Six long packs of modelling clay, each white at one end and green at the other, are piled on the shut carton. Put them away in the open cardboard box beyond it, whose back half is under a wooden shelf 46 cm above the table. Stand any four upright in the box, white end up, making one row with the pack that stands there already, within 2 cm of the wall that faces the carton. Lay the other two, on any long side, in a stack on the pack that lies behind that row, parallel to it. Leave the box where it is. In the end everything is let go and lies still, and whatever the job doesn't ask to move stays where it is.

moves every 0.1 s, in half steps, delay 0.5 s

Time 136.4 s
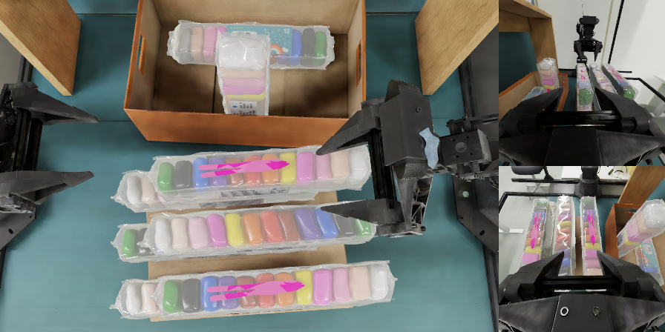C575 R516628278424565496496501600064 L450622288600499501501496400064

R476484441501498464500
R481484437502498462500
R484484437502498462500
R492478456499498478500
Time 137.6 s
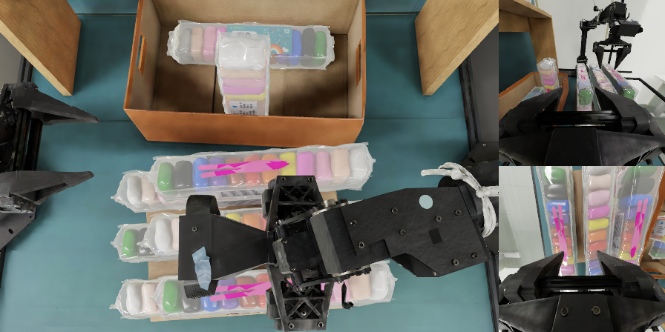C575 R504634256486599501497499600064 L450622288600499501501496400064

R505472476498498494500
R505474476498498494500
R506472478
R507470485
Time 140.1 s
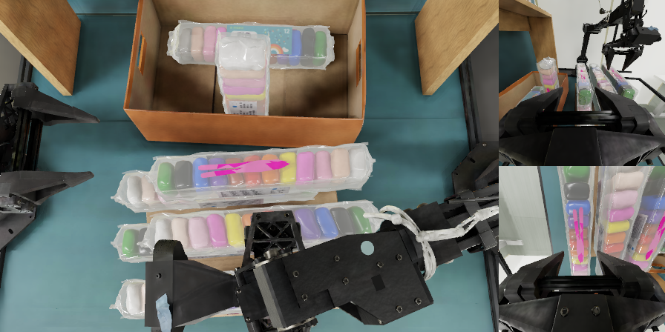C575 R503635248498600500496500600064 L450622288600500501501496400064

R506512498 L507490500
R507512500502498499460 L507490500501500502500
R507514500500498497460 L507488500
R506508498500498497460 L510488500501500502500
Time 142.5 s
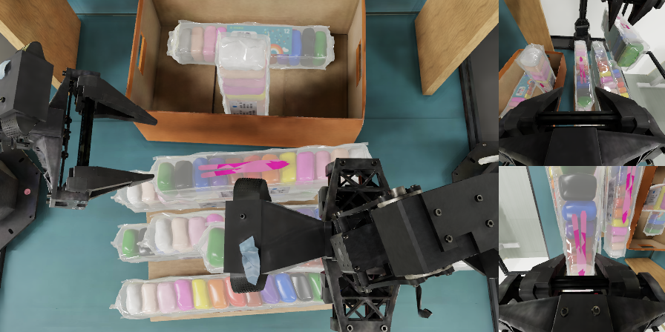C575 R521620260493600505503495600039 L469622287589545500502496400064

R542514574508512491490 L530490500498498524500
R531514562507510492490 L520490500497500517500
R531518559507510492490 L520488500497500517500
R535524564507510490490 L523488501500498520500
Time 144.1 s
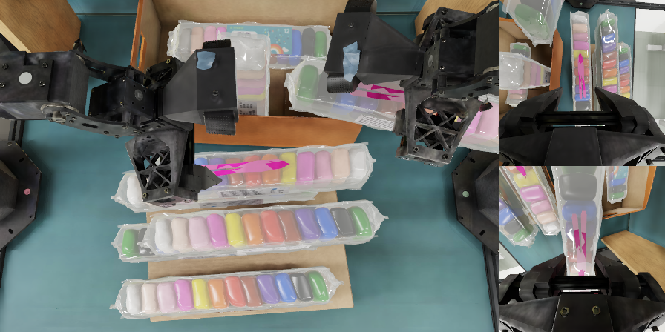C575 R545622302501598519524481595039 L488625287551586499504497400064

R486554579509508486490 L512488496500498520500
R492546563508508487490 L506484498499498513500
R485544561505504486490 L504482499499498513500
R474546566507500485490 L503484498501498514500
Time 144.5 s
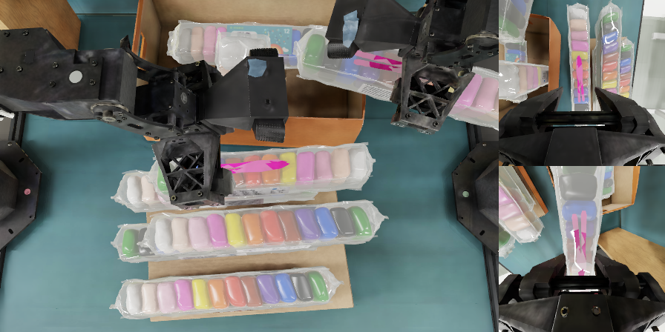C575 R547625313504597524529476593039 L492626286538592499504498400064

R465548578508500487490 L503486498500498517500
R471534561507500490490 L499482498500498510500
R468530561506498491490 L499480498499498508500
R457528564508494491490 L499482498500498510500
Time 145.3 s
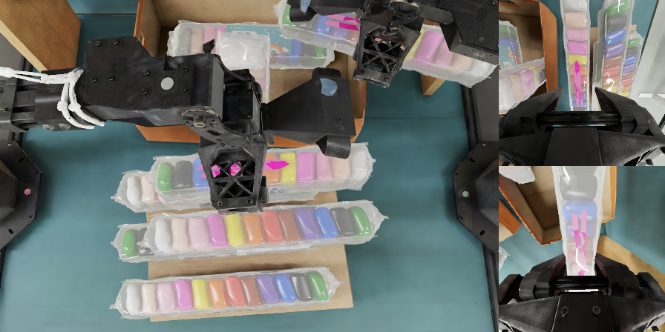C575 R541635334511594532528466590039 L497630285516599500504499400064

R444526569507486492490 L494480499500498507500
R457524554505492494490 L493476498
R452520550504492495490 L493476498500498503500
R442522550501488494490 L492472499
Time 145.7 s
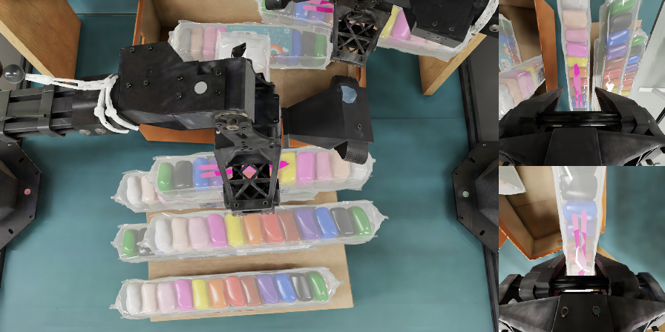C575 R534637344512592537522461590039 L498631285507600500504500400064

R433522554501486494490 L492474499500498500500
R451520541502492496490 L493472500
R447524529497494500490 L490472500
R435532523491494502490 L490470500
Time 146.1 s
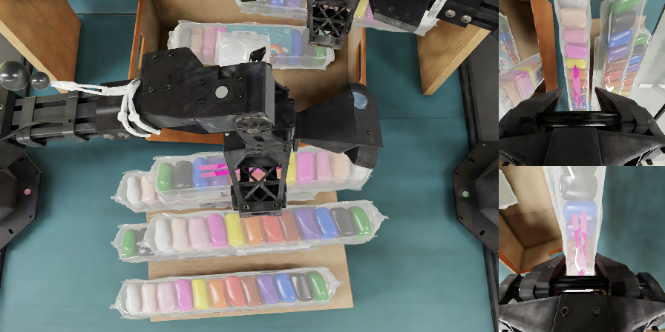C575 R525639352510591540514458590039 L499633284501600500504500400064

R426536517488494504490 L490468500
R436554507487496502490 L490468500
R444568499485498503490 L490470500
R452574496485498503490 L493472500
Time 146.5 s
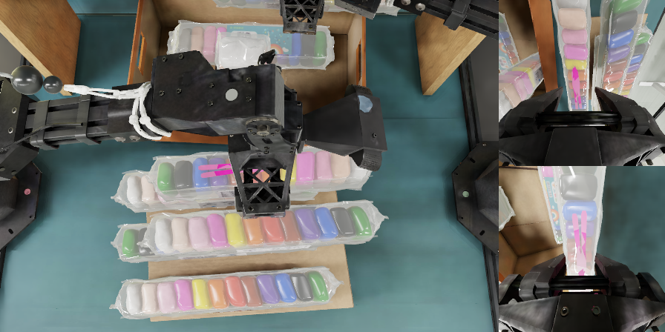C575 R516641358508591541507458591039 L499633284499600500504500400064

R468554496490500503490 L493472500
R482548499494500502490 L494480499
R487548499 L497488500
R492554499497502500490
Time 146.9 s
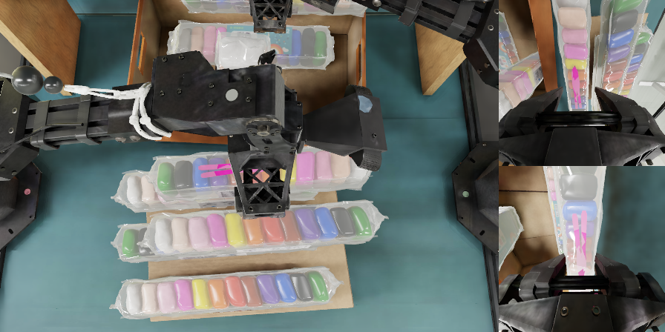C575 R504648359503594534505466594039 L499633284499600500505500400064

R499554498
R500550497495502496490
R502544499495502496490
R502542496
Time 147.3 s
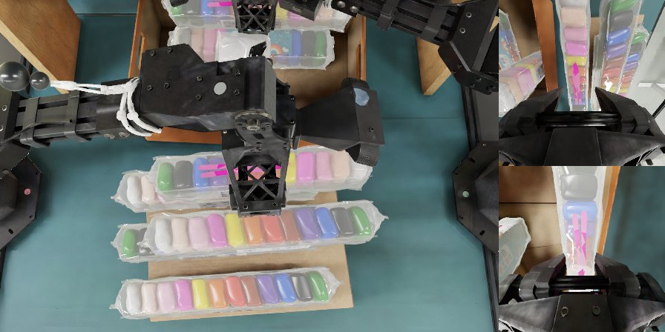C575 R499655359500595531504469595039 L498630284501600500505500400064

R502540496
R502540499
R503540498
R504536499
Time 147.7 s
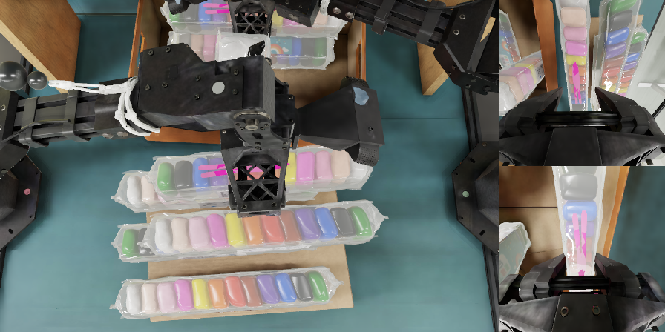C575 R498660358499596529504471596039 L498630284501600500505500400064

R504528499
R504524499
R506522498
R506522498
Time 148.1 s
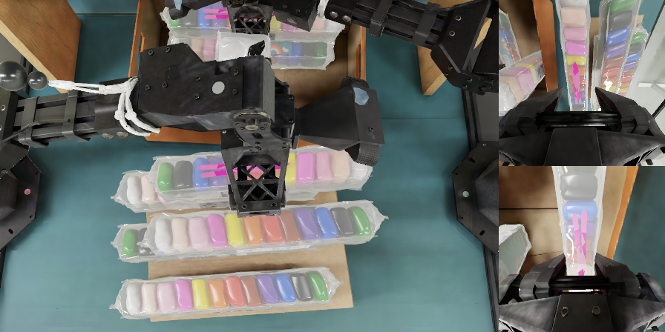C575 R497663358499596529505471596039 L498630284501600500505500400064

R506522498
R504516499
R503510500
R503504500
hold
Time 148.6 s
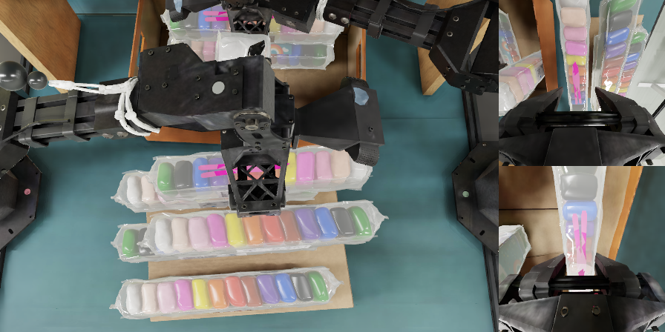C575 R498665358499596528505472596040 L498630284501600500505500400064

hold
hold
hold
R498502504 L505508504
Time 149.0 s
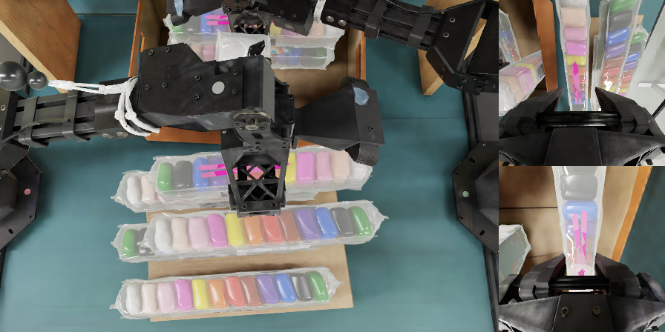C575 R498666358501596528505472596040 L498630284501600500505500400064

R496506508 L512516503
R493512515499500498490 L516536505500498500500
R491512519 L522558509
R494514519 L515580507
R496514515 L508590507
R495510511 L502564506
R496506505 L498530507
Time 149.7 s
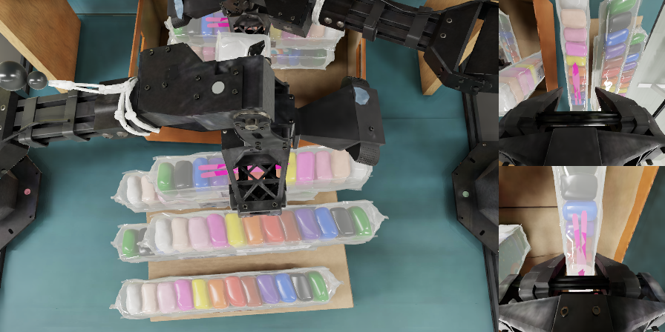C575 R498669358502596527505473596040 L499630284503600500505500400064

R501504504 L496510505
R501506504 L496508505
R502504503500498500525 L499506506501498502460
R502502503499500498525 L499508506501498502460
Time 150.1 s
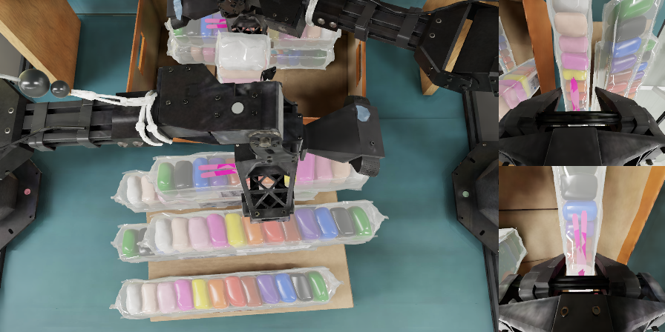C575 R497672360502596527505473596040 L501643284502600500505500400064

R502500503499500498521 L498506504501498502460
R502498503 L498504504501500502461
R497484500 L498492504501500502462
R498472497 L497480502501500502462
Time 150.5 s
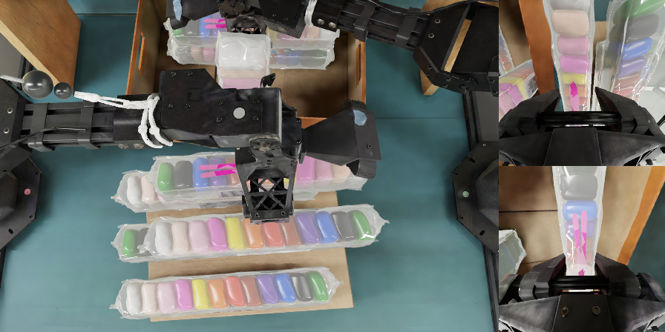C575 R497672360501596528505472596042 L501644284502600500506500400051

R500448493 L476464505501500502462
R501426487501498504500 L458452506502500503490
R514412492502498509500 L436456505504500505490
R528406497502498513500 L421468504505498506490
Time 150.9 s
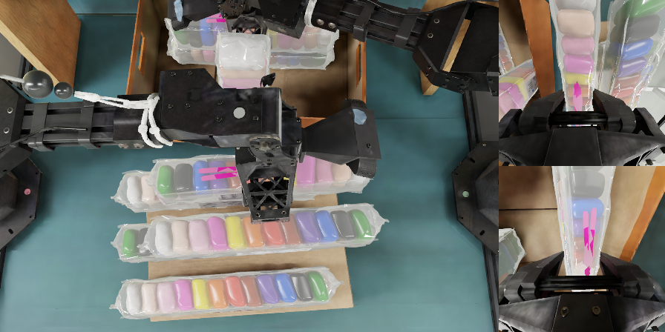C575 R498673360503596527504473596063 L501644284502600500506500400039

R538416497502498513500 L418480503503498508490
R555432497501500512500 L416488504503500508490
R566444496500500510500 L416494507503500508490
R570448491500500510500 L414498508504500509490
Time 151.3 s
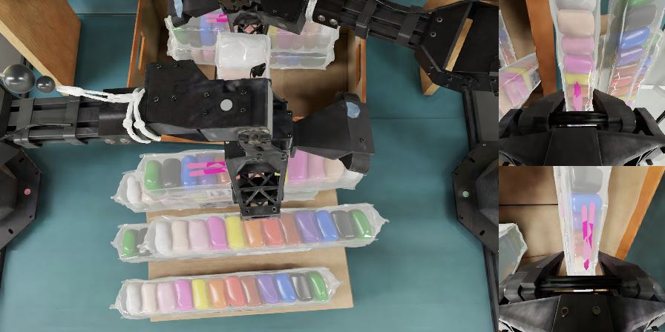C575 R499666359504596526504474596063 L495637285500600501506501400040

R547462493500500507500 L442502505505500506490
R538466474 L443504510505498506490
R537468456498498504500 L433506517505498506490
R542464442 L419506522504496509490
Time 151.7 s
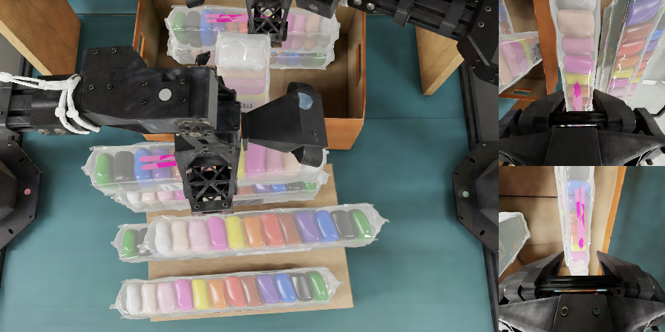C575 R507655358498596527505474596063 L480633286496600503507503400040

R526470454 L446506517503498508490
R514474445 L447510526505496506490
R509474431496500501500 L437510536506494508490
R508470417 L426508544507494510490
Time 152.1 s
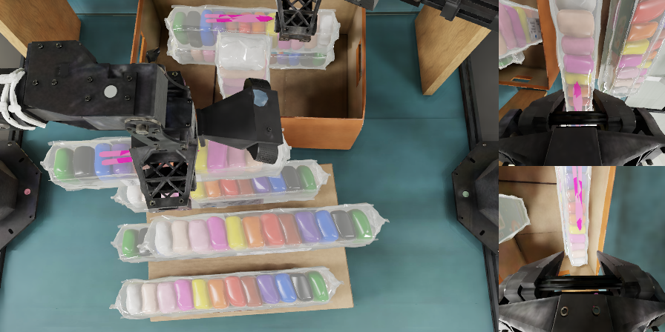C575 R516650356496596526506474596063 L469632287494600505508506400040

R505478439 L449510535506496508490
R503478440496498498500 L454514539506496508490
R505474432494498495500 L451516548509494508490
R502470419494498495500 L442516560512492509490
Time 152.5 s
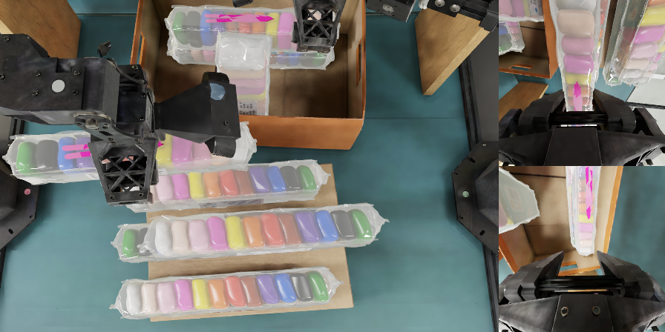C575 R519646347495597525506475597063 L458631290492599508509508401040

R497474438 L460516547509494508490
R493472440496498501500 L475518553509494508490
R494466435494500499500 L483520565510492507490
R492460422494498499500 L485520581515490507490
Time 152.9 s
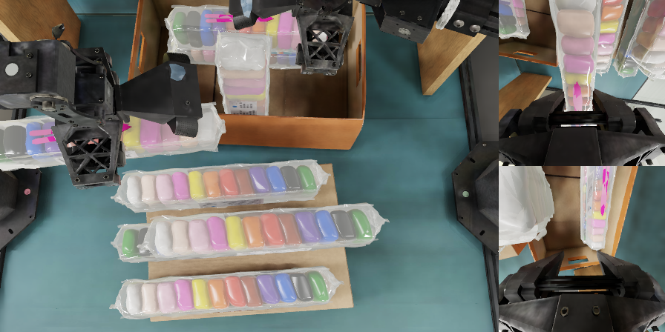C575 R520642336496597523506477597063 L448631296490599511513512402040

R491468440 L489518560510492507490
R489470441494496499500 L502518560510496507490
R487470435493498498500 L515522568510496507490
R484470420492498496500 L526524585512494506490
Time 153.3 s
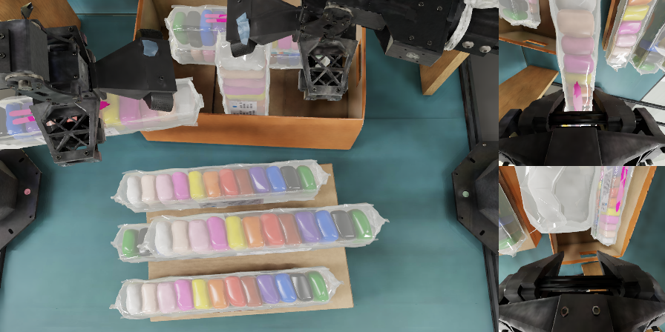C575 R520639325499598520505480598063 L443632305489598516517518403040

R485482439495496496500 L520518565509496506490
R481488440494496495500 L526516563509498506490
R477488438494498495500 L537518567511502505490
R470488423492496493500 L545522581512502503490
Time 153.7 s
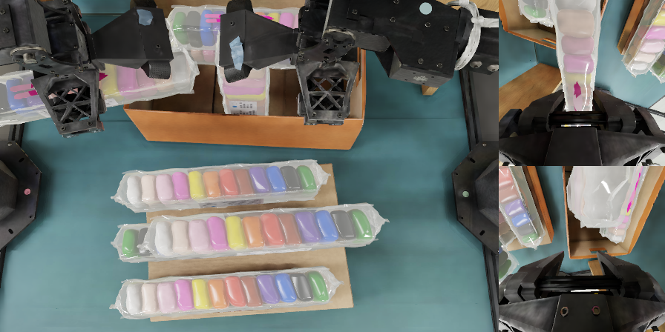C575 R519634314500599517503483598063 L442633315488597523520525405040

R478492439494494495500 L532518564508500504490
R475496442494494495500 L533518562509502506490
R467498442494498495500 L543520568509506506490
R462498431492496493500 L550522578511508505490
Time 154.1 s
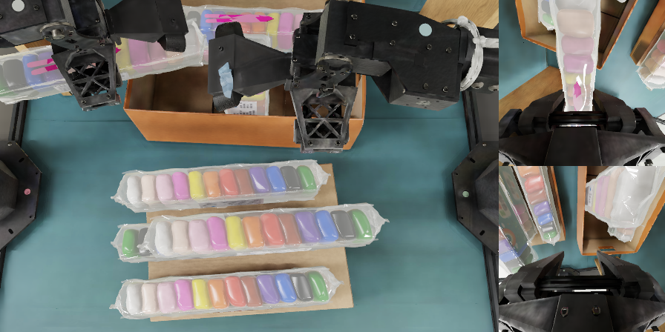C575 R517630304502599514502486599063 L446634326488595528522530407040

R471498444495496496500 L534518560508504504490
R473502450495496496500 L537518557508506504490
R470504450495496496500 L548520562508512507490
R465508442494496495500 L556522573510514507490
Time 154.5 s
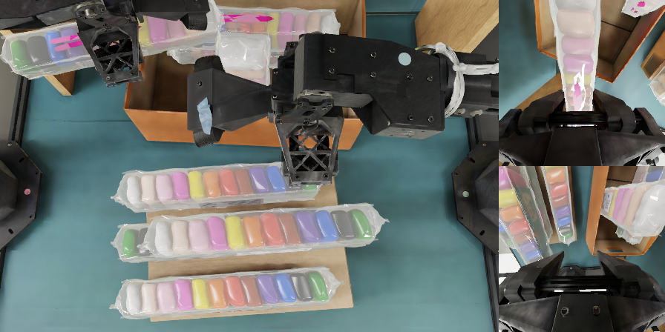C575 R512629294505599510499490599063 L453636336488593534520535409040

R476506453495496496500 L539518556506510505490
R476508458495496496500 L544516550505510504490
R475508459495496496500 L557516550505514504490
R471512454495496496500 L569518556505516504490
